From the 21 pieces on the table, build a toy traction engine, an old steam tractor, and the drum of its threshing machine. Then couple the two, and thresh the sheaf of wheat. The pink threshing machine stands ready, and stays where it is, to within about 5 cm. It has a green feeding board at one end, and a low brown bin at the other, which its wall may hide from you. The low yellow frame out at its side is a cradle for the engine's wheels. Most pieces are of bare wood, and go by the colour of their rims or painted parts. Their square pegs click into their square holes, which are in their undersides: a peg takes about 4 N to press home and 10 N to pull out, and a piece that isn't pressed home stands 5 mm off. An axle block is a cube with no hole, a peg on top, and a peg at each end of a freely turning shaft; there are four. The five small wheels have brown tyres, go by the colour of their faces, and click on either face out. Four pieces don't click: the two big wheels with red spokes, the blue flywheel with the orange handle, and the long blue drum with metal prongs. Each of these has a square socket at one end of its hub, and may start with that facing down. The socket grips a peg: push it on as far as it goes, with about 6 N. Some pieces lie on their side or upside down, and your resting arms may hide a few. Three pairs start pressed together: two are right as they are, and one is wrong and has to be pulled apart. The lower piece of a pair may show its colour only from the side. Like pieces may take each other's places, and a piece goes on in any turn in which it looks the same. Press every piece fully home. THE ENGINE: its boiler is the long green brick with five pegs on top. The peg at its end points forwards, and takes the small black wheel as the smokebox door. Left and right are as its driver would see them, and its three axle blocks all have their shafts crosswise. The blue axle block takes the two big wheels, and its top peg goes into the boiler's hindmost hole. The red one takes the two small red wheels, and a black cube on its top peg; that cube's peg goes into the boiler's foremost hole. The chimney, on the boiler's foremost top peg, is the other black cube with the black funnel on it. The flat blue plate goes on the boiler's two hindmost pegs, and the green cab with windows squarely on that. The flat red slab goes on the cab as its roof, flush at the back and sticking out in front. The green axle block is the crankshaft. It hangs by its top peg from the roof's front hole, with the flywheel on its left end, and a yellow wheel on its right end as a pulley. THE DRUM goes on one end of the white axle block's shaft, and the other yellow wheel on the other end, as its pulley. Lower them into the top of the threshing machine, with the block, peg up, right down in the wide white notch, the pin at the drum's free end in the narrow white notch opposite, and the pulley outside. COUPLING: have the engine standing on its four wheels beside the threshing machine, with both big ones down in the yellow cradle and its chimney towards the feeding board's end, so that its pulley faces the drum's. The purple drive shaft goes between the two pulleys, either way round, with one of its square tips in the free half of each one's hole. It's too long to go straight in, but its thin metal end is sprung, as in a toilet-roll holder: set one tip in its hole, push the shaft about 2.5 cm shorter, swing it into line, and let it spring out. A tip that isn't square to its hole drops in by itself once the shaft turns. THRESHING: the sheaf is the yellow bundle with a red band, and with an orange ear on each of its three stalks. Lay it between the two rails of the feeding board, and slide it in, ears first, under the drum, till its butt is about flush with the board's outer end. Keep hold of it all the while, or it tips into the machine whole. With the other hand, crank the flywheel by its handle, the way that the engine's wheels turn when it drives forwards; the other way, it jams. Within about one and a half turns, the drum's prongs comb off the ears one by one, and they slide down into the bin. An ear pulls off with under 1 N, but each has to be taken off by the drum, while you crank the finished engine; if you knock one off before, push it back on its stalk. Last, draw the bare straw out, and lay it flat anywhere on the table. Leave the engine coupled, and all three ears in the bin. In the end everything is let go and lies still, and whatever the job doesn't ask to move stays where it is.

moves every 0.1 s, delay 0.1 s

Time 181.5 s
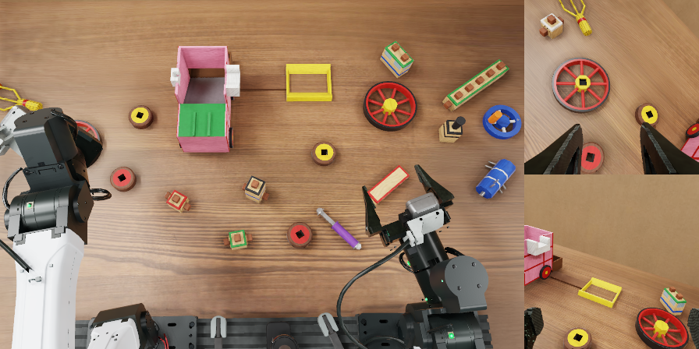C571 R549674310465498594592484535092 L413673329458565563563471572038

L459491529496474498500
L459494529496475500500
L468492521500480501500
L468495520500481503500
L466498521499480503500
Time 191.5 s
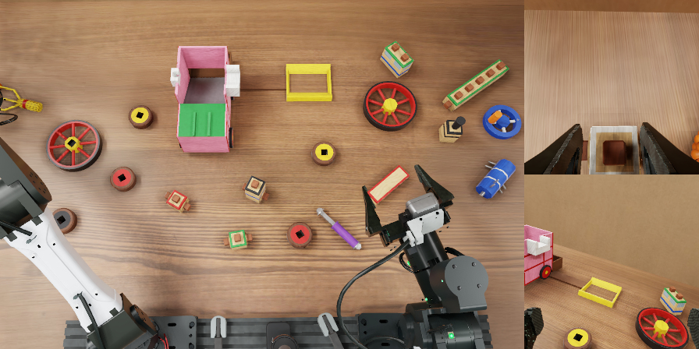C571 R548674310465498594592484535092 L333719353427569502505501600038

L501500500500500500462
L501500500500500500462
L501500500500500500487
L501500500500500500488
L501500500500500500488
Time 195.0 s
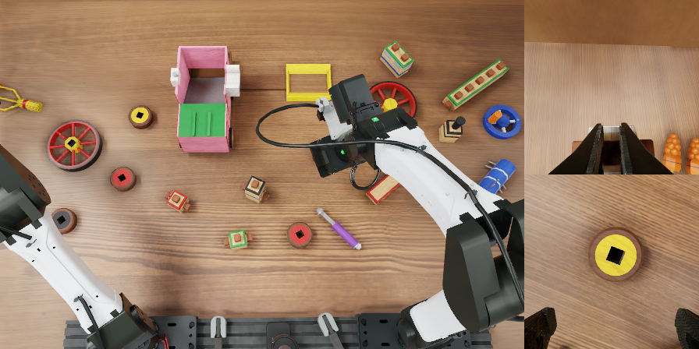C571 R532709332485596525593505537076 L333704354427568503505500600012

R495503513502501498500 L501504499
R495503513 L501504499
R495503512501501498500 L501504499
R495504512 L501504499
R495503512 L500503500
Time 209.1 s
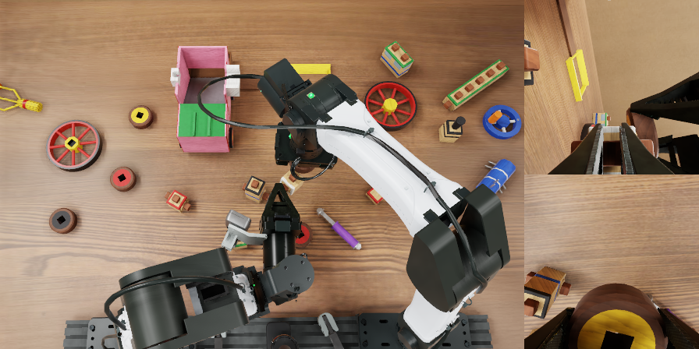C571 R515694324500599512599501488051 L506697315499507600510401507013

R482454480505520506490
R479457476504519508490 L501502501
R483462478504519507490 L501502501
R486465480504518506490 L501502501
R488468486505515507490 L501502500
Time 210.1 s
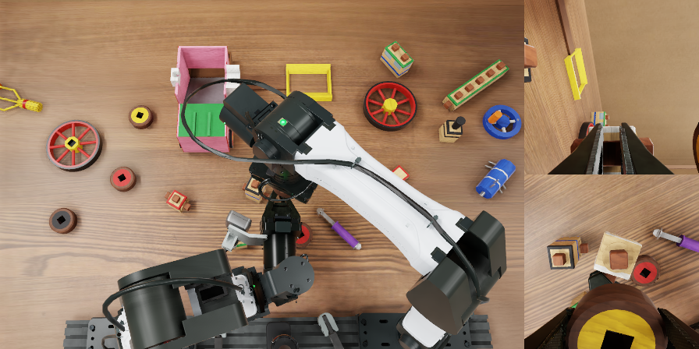C571 R507684310505599510588501453051 L506696315499507600510401507013

R497492493504505503490
R496491493504504503490
R497491494504504503490
R498489497505502504490
R499487499505501504490
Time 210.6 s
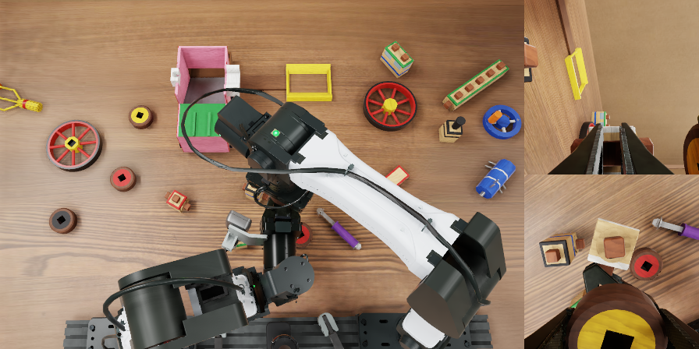C571 R507686307506599510586500448051 L506696315499507600510401507013

R499485499505500503490
R499485500504500503490
R499486500504500503490
R499486500504500503490
R499487500504500503490
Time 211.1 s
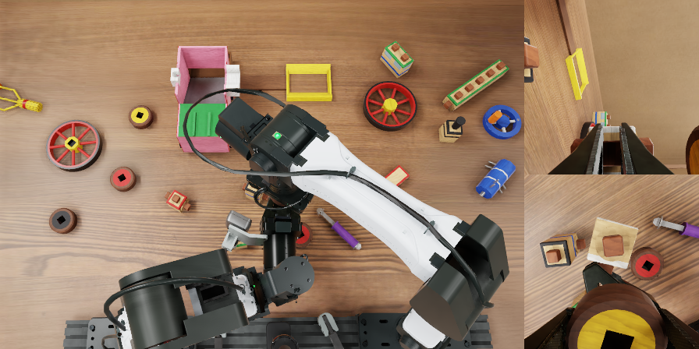C571 R507686307505599511585502447051 L506697315499507600511401507013

R498491500503500502490
R499495501
R499498501
R499498501
R498498501
R498498501
R499498501
hold
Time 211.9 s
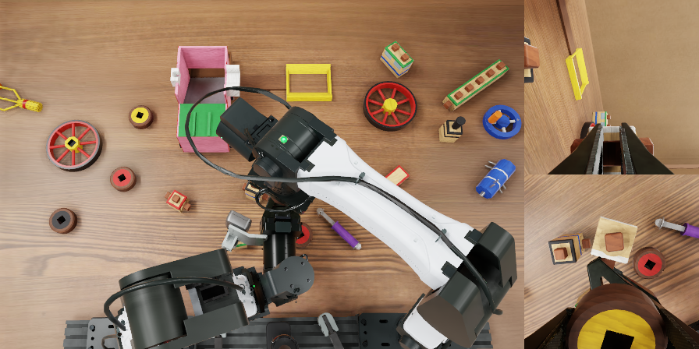C571 R506683307503599514585505447051 L506697315499507600511401507013

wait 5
R503505507501492501490
R507509515502485502490
R513513518502478501490
R519516514500477498490
R515515507498481498490
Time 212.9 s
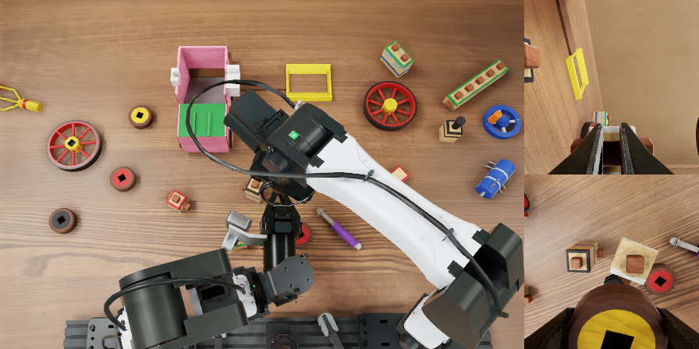C571 R507684312497598520590511458051 L506697315499507600511401507013

R512513504498482499490
R510512504498483500490
R510511503497485500490
R509511502497486500490
R507511500497489500490
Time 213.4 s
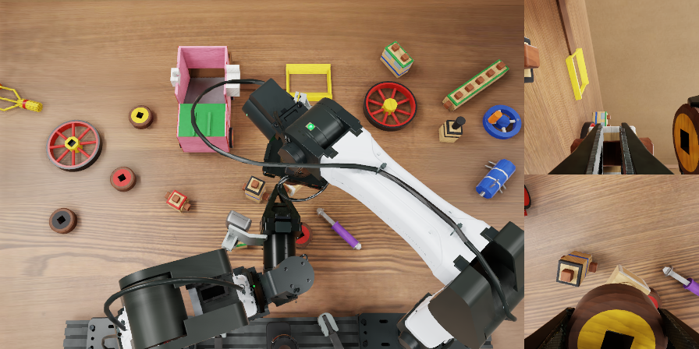C571 R510686317495598521597510477051 L506697315499507600511401507013

R505511497497492500490
R504510495496495500490
R504510495496497501490
R503511495496498501490
R504511495496499501490
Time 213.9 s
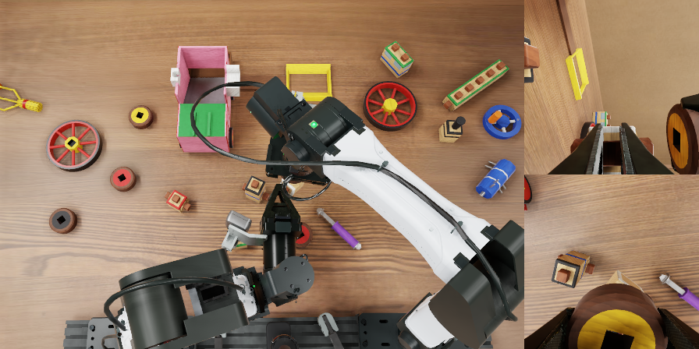C571 R510687317494598521598510485051 L506697315499507600511401507013

R504511494496499501490
R504510494496500501490
R504510495497500501490
R503509495497500501490
R503509495497500501490
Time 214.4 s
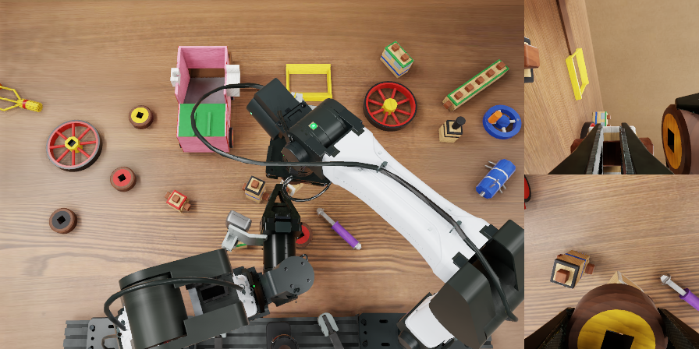C571 R510688317493598521598510485051 L506697315499507600511401507013

R503509495496500501490
R503510494496500500490
R503510494496500500490
R503510494496500501490
R504510494496500500490
R503510494496499500490
R503507496
R502504498
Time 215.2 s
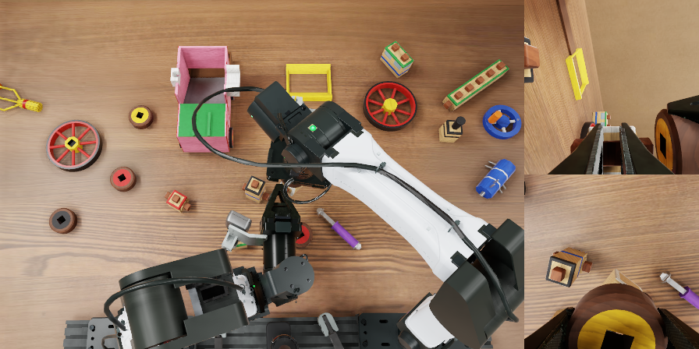C571 R511689316494598519598509485051 L506697315499507600511401507013

R501502499
hold
hold
hold
hold
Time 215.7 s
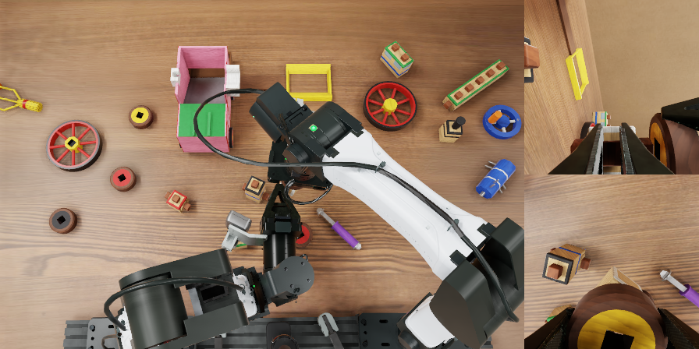C571 R511690315493598517598510485051 L506697315499507600511401507013

R502500502502501500490
R503500503502502500490
R503500502
R503499502
R502500502
R502500502
R502500501
R502500501
R501499501
R501499501
R501499502
hold
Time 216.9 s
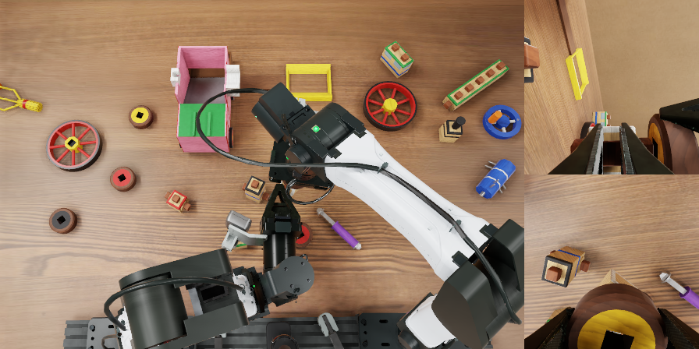C571 R511691316493598518598510485051 L506697315499507600511401507013

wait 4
R499500500
R499500499
R499501499500499500490
hold
R499502499
R499502499
R499503499
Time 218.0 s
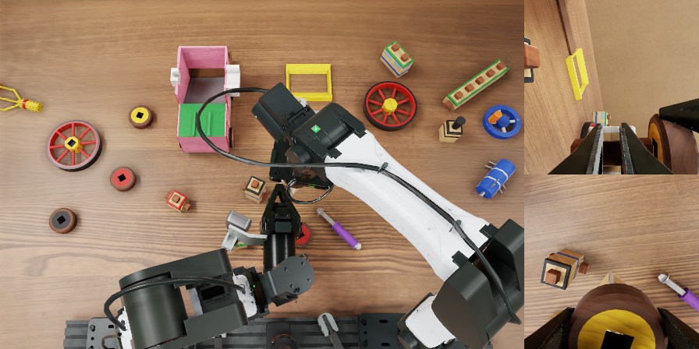C571 R512691316493598519598510484051 L506697315499507600511401507013

R499503498
R500504498
R500504497
R500504497
R500504497
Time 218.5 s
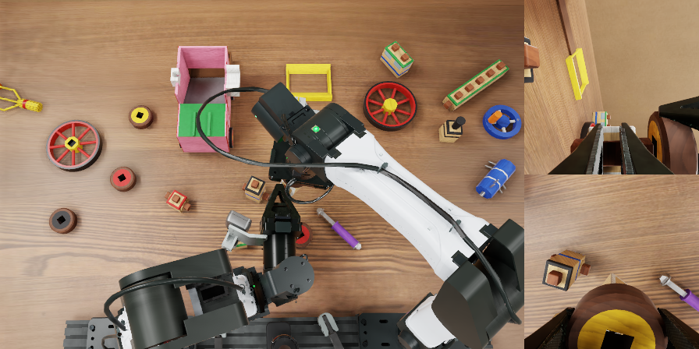C571 R511691317493598519598510484051 L506697315499507600511401507013

R500505497
R500504497
R500503498
R499504498
R499504498
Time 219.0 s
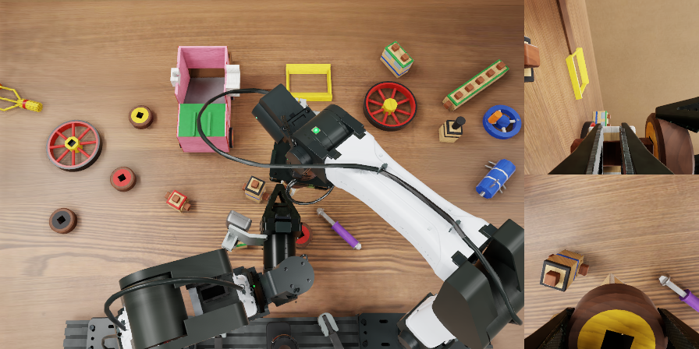C571 R512691316493598519598510484051 L506697315500508600511401508013

R499505498
R500505498
R500505498
R499505498
R500505498
R500504498
R499504498
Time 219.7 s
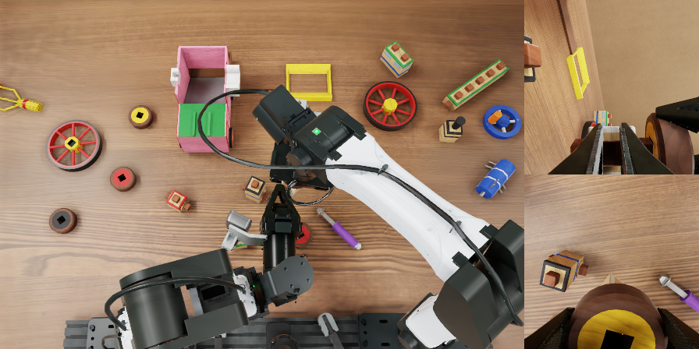C571 R512692316493598520598510484051 L506697315500508600511401508013

R499503499
R500503499
R499503499
R499503499
R499503499
R500503499
R500503499
R499502499
R499502499
R500502499
R500502499
R501494501
R503486503500501500490
R500482494
R497479488
R494477485503500502490
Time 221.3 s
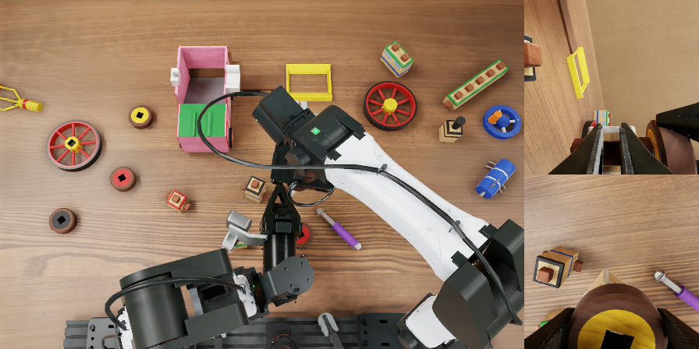C571 R513692315495598518598508484051 L506697315500508600511401508013

R495477488503501503490
R497477491504501504490
R498476493505502505490
R499475492505502505490
R500477492504502504490
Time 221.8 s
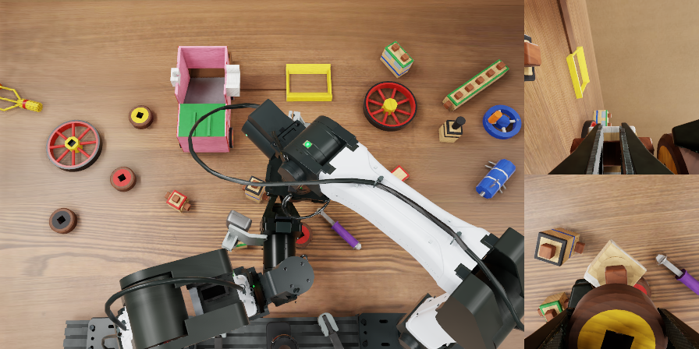C571 R510690309496598517599507486051 L506697315500508600511401508013

R501480493504502504490
R501481493504502504490
R502480493504502503490
R502481494504502503490
R502483498504503503490
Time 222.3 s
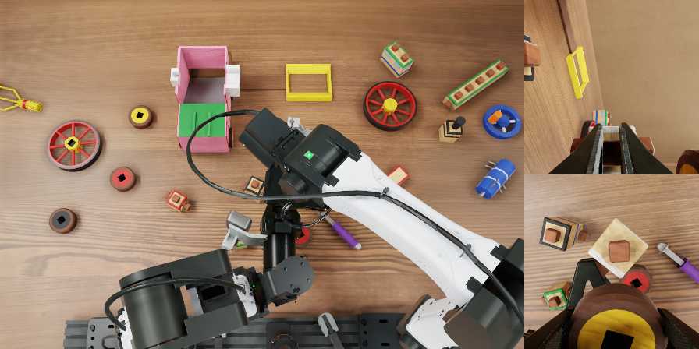C571 R510688306495598517599507486051 L506697315500508600511401508013

R503483501504503503490
R504484501504502503490
R504484501504502503490
R503484502504502503490
R503486502504502503490
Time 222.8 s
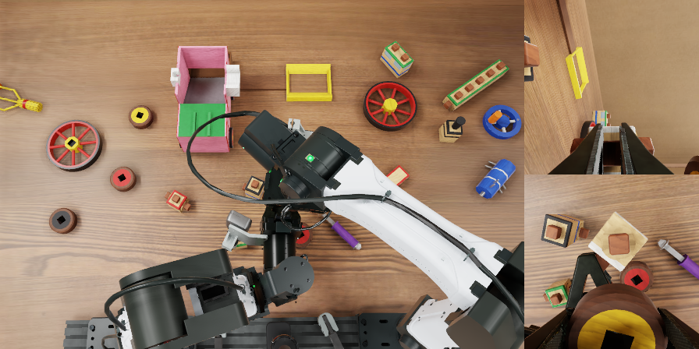C571 R510686305494598518599508485051 L506697315500507600511401507013

R501491503503501502490
R501494503
R500497503
R499497502
R499497502
R499497502
R499498501
R498498501
R499498501
R499498501
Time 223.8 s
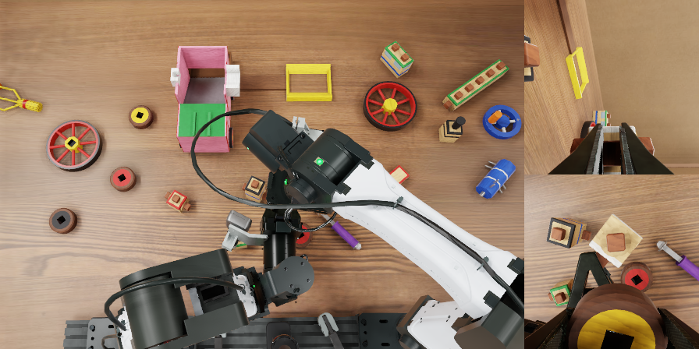C571 R510684305493598520598510484051 L506697315500508600511401507013

hold
hold
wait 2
R501504508500494500490
R502508516500487501490
R503512521500482501490
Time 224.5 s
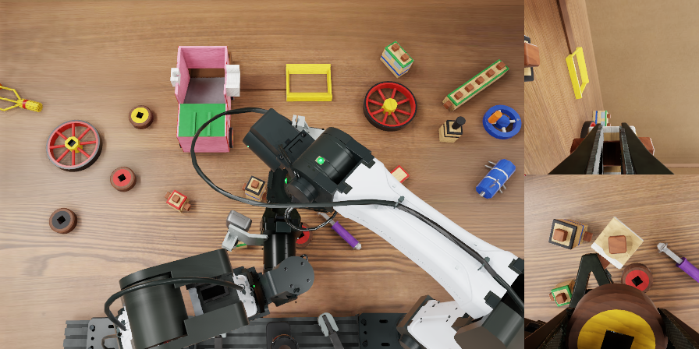C571 R511683306492597521598511486051 L506697315500508600511401507013

R501515519499479501490
R499517509497482499490
R499519506495483499490
R498520506495484499490
R499520507495485499490
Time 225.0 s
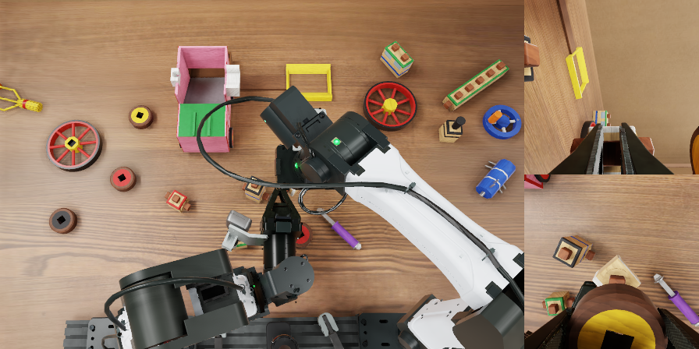C571 R512683314486596523599513505051 L506697315500508600511401508013

R498519506495486499490
R497517503495490500490
R495516501496493500490
R495515499496496501490
R495516498496497501490
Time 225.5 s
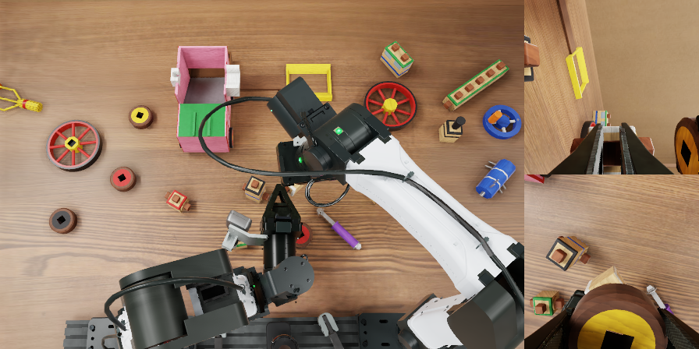C571 R513685316485596521598512516051 L506697315500508600511401508013

R496517497495498500490
R497518495494498500490
R498519495494498499490
R498520495494498499490
R498520495494498499490
R497520494494498499490
R497521494494498499490
R498521494494498499490
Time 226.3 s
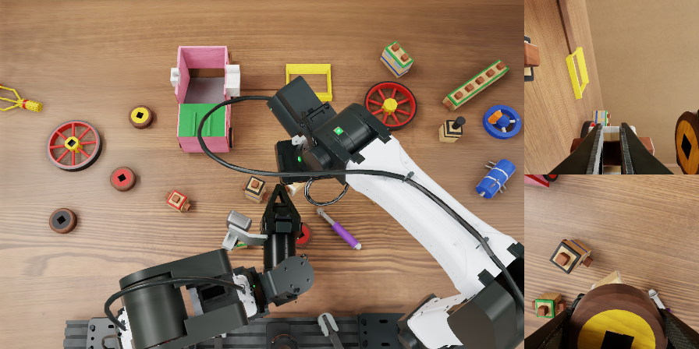C571 R512685317483596523598513517051 L506697315500508600511401508013

R498522494494499499490
R498522493493498499490
R498522493493498499490
R498521493493499499490
R498521493493498499490
R498521493494498499490
R498521493494498499490
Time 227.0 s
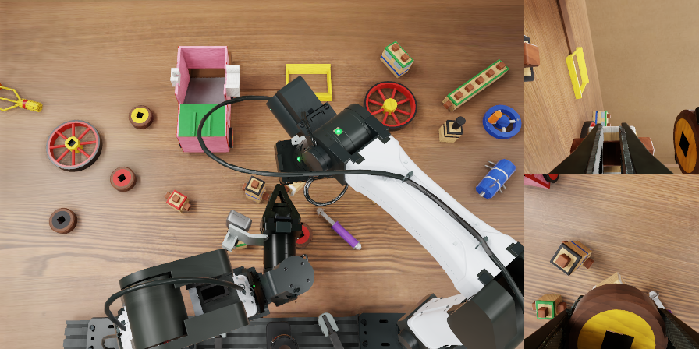C571 R512686317483596522598513518051 L506697315500508600511401508013

R499517494494499499490
R499509496497499500490
R499503498
hold
hold
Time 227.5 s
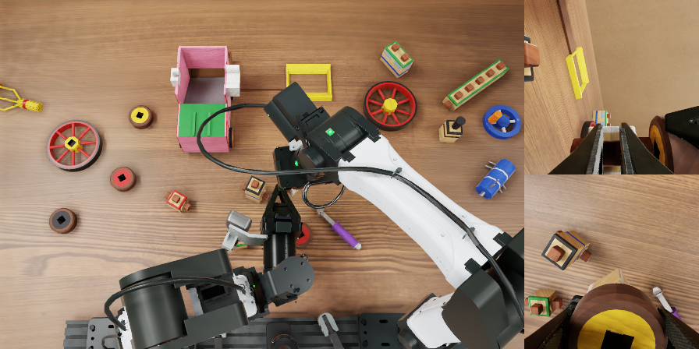C571 R512690315484597517598513518051 L506697315500508600511401508013

hold
R500499500
R500500500
R500500500
R500501500
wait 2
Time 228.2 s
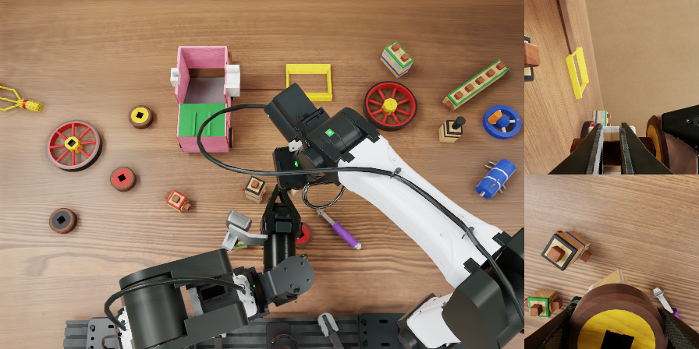C571 R511691315484597517597513518051 L506697315500508600511401508013

R500500500
R500501500
hold
hold
R500501499
hold
